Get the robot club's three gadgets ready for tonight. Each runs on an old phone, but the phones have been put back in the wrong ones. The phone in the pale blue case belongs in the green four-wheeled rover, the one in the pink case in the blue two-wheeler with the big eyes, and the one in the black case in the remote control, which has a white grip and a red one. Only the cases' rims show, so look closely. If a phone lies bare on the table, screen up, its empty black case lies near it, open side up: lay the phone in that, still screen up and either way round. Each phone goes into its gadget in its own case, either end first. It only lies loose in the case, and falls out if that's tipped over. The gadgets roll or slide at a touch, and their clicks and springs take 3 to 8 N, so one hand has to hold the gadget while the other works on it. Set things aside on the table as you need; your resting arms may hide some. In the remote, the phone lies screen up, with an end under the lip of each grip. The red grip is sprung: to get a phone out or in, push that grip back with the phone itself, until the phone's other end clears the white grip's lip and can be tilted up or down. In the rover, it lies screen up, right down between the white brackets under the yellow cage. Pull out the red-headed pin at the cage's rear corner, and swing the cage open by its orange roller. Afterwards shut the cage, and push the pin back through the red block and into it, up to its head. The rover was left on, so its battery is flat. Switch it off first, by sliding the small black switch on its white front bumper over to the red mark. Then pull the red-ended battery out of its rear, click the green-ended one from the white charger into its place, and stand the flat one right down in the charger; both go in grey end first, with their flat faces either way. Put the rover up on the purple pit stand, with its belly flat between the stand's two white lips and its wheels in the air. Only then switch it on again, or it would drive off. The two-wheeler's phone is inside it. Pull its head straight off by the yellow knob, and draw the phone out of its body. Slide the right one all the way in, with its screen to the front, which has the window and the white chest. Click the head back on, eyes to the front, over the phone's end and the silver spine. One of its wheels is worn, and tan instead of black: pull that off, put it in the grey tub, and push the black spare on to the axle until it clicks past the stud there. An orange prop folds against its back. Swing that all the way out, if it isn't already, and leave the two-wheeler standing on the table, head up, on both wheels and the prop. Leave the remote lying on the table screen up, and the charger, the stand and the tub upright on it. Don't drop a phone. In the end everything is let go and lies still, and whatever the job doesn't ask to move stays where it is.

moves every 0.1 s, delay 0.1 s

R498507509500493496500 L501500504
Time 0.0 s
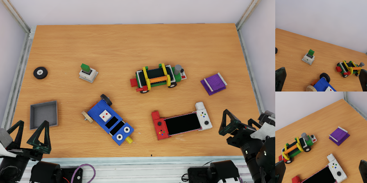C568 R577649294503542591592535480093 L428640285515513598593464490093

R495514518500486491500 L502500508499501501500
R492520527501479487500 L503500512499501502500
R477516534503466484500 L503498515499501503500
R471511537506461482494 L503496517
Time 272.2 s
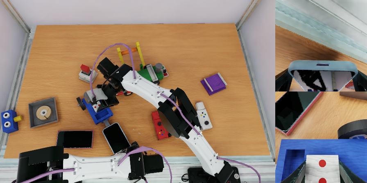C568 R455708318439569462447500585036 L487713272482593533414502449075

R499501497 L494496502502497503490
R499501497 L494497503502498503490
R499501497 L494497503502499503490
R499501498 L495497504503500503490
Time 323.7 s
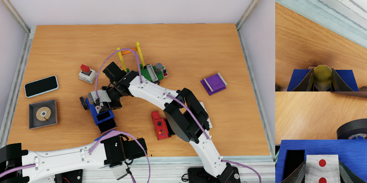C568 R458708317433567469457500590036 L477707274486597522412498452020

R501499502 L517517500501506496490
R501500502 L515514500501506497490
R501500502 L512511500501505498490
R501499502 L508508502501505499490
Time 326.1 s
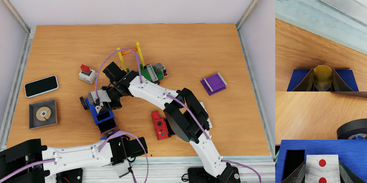C568 R458708317433567469457500590036 L479715277490597523410501457020

R501499502
R501499502
R501499502
R501500502 L500499499
R501499502 L501499499501499501490
R501499502 L501499499
R501500502
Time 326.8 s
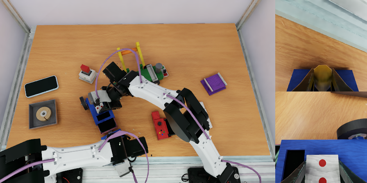C568 R458708317433567469457500590036 L480714278491597524410502457020

R501499502 L497501500
R501499502 L495501503
R501499502 L495501505
R501499502 L494501507
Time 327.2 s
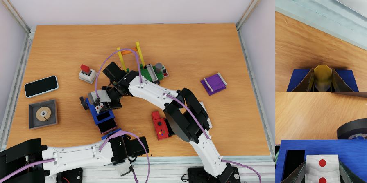C568 R458708317433567469457500590036 L480714278490596524410502457020

R501500502 L493501508
R501500502 L493501509
R501499502 L493501509
R501499502 L493501510
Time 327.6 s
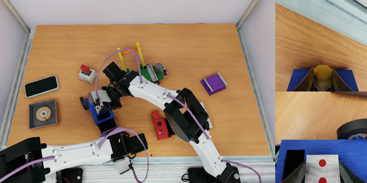C568 R458708317433567469457500590036 L479715280489597523411501455020

R501499502 L494501509
R501499502 L496501506
R501499503 L498500504
R501499503 L498501503
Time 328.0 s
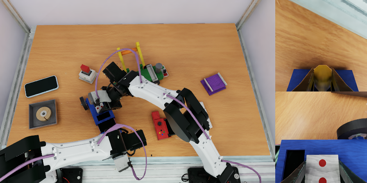C568 R458708317433568469457500590036 L478715281489597523410500455020

R501499503 L498500503
R501499503 L498501503
R501499503 L498501503
R501499503 L498500502
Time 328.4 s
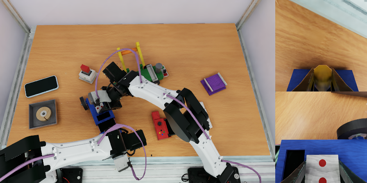C568 R458708317433568469457500590036 L478715282488596524410500456020

R501499503
R501499503
R501499503
R501500503
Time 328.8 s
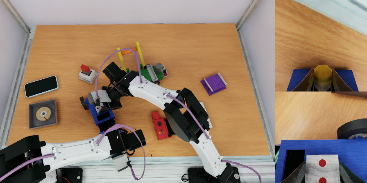C568 R458708317433568469457500590036 L477715282489596524410500457020

R501500503
R501499503
R501500503
R500501501503500500500 L499500503500499500507
R500503500504500501500 L498500505
R500504500505500501500 L497500507
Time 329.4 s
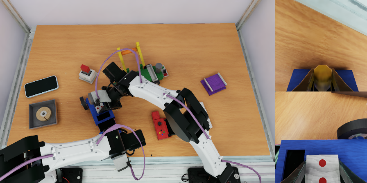C568 R458708317433567469457499590036 L477715282489597524410501457020

R500506500506500502500 L496500509
R501509495503499500500 L493499514504499502500
R503513489500499499500 L491498517507499503500
R505517483497498497500 L489496519509499505500
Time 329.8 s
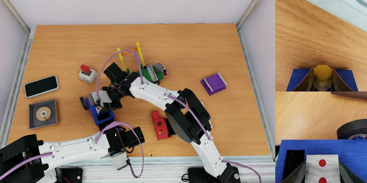C568 R458707317432567470457497590036 L476715284489597523410501456020

R507520476494497495500 L488494521511499506500
R509522471490497493500 L486492523513498507500
R510523466488496492500 L485491526514497508500
R510523467488496492500 L485491526514497508500
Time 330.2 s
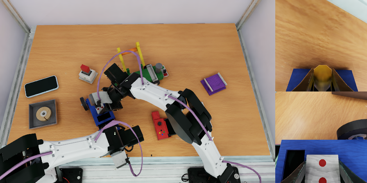C568 R459707316432567470457497590036 L476715285489596524410501456020

R509521469489496492500 L485491525514497507500
R507519479493498494500 L489493518511499506500
R506517486497498495500 L493495513508499504500
R505517490498499496500 L495496510506500503500
R503513494499499497500 L496496509505500503500
R503512495498499496500 L496497508504500502500
R502510497499499497500 L497497507503500502500
R502508499499500497500 L497498506502500501500
R501506501 L498498505
R500503503 L499499504501500500500
R500502505500500498500 L499499503500500500500
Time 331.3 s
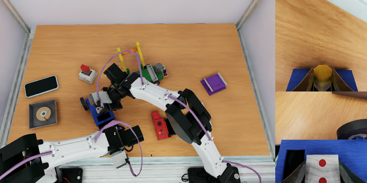C568 R459708316433568469457498590036 L476715285489596525410501456020

R499500506 L500500503
R499500506 L500500502
R499500505 L499500502
R500500505 L500500502
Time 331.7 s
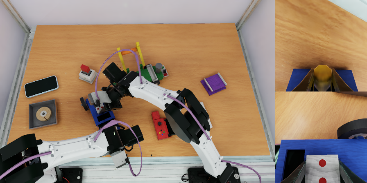C568 R459708316434568469457500590036 L476715285489596524410501456020

R499500505 L499500502
R499500505 L499500502
R500500505 L499500502
R499500505 L500500502
R499500505 L500500502
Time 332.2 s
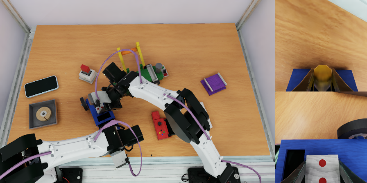C568 R459708316434568469457500590036 L476715285489596524410501457020

R499500505 L500500502
R499500505 L500500502
R500500505 L500500502
R500500504
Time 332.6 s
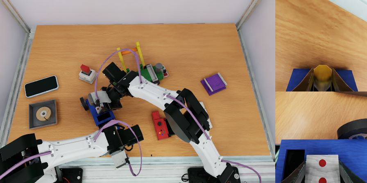C568 R458708316434568469456500590036 L476715285490597524410501456020

R499500504
R499500503
R499500503
R499500503
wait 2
R499500501501500501490 L500500502500500500533
L500500502500500500533
L501501499499500500523
L502502495
